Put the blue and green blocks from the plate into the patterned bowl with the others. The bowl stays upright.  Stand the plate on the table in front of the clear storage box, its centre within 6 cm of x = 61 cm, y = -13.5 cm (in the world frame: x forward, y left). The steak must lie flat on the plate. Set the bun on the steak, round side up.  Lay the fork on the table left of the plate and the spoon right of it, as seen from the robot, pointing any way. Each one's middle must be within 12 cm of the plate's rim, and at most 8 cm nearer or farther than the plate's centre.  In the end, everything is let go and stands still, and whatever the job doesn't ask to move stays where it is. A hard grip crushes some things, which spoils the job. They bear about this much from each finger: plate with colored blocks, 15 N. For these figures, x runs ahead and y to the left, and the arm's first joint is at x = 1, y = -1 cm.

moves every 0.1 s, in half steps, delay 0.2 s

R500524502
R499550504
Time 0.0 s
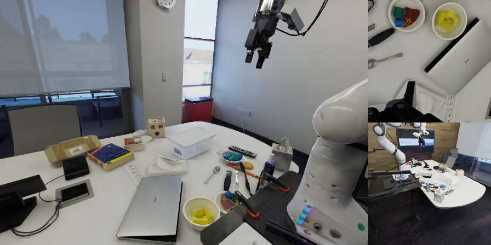C521 R558513419481597487428477434088e625462322

R499596510500502498500
R498632516499504494500
R501660520497506490500
R505672521496508485500
R507676523496510481500
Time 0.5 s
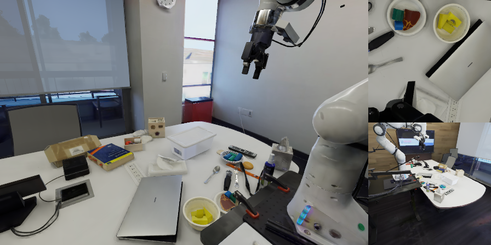C521 R557526419482597485427477435088e624461323

R507676523497512479500
R507674525495514477500
R507672525495514475500
R507672525493514473500
R507674527494516471500
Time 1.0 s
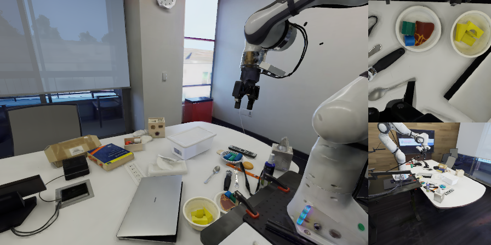C521 R556558422491598481422481441088e616456333

R505674527494516471500
R504676529494514471500
R502678529493514473500
R500678528491512475500
R496674532493512477500
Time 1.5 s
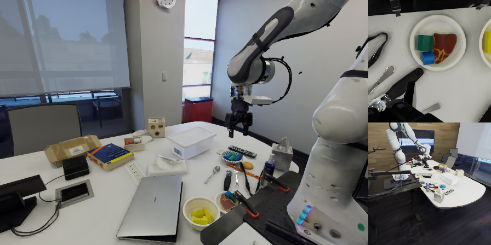C521 R557590424503597476415490448088e599453356

R489672535493512479500
R486644530496510485500
R483616526497508490500
R481572522499506494500
R482536518500506498500
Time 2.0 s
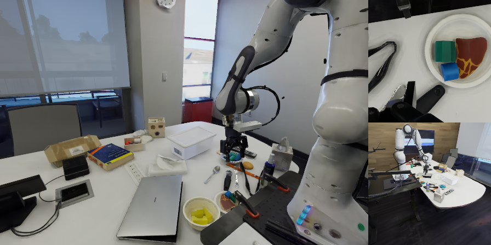C521 R559620426514595472412499453088e579460381

R482510516
R484500512502506502500
R485496508
R487498504
R490498503
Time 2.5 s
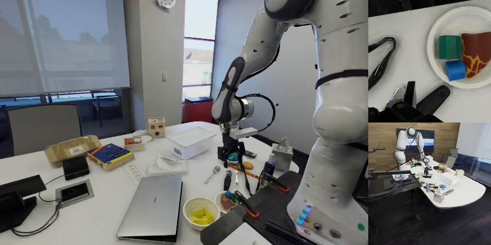C521 R558627428516594471411501453088e573466389

R494498501
hold
hold
hold
hold
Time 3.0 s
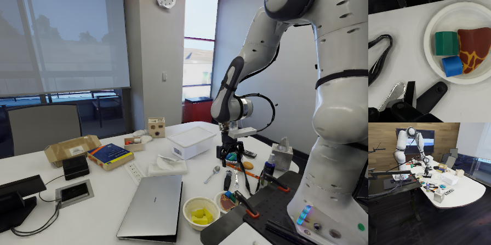C521 R556626429515595471411500455088e573466389

R505526491500500500468
R509552481500498500468
R516594468500498500471
R524624457500496500480
R528642451498494500490
R530646453498492500500
